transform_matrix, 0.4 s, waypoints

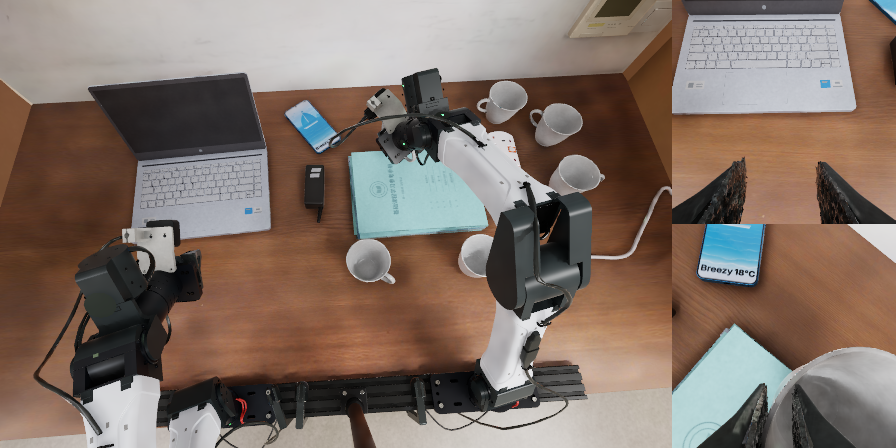R 518 -107 114, 49 29 -82, 63 -77 11, 13. L 257 287 174, 70 0 -71, 1 -100 1, 42. Camera 66 25 789, 36 -2 -93, -6 -100 -1
right matrix: 0.604 0.625 0.494 0.518 0.567 -0.773 0.285 -0.107 0.560 0.107 -0.821 0.114; gripper: 0.013
left matrix: 0.712 0.006 0.702 0.257 0.010 -1.000 -0.001 0.287 0.702 0.007 -0.712 0.174; gripper: 0.042

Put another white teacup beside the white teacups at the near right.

right matrix: 0.497 0.673 0.548 0.475 0.624 -0.716 0.312 -0.115 0.603 0.187 -0.776 0.165; gripper: 0.000
left matrix: 0.712 0.005 0.702 0.257 0.008 -1.000 -0.001 0.287 0.702 0.006 -0.712 0.174
